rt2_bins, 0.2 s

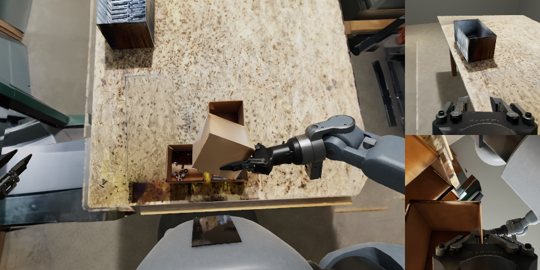R 225 -48 226, -10 98 -18, -70 5 71, 3. L 300 449 259, 76 -32 -57, -38 -92 2, 39. Camera 171 10 861, 22 -2 -98, -10 -100 0

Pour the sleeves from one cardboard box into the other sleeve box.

0 138 148 131 86 146 114 253 128 128 128 128 128 128 156
